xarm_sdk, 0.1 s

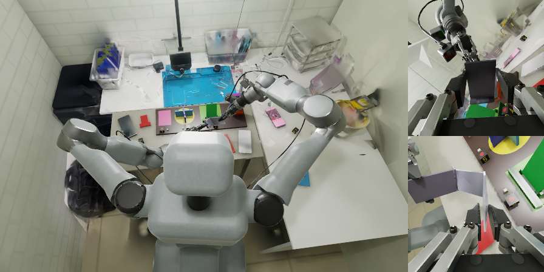R 492 -83 139, -18 60 -78, 87 -28 -41, 15. L 418 -21 164, 55 -83 12, -49 -43 -76, 41. Camera -187 -14 1140, 50 1 -87, 4 -100 1
right.set_servo_cartesian([492.4, -82.9, 138.5, -151.9, -28.4, 58.0])
right.set_gripper_position(129)
left.set_servo_cartesian([417.7, -21.4, 163.9, -81.4, -39.5, -152.1])
left.set_gripper_position(350)

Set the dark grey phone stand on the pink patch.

right.set_servo_cartesian([500.6, -105.1, 163.4, -152.3, -28.2, 57.7])
right.set_gripper_position(138)
left.set_servo_cartesian([417.8, -21.4, 164.1, -81.4, -39.5, -152.1])
left.set_gripper_position(0)
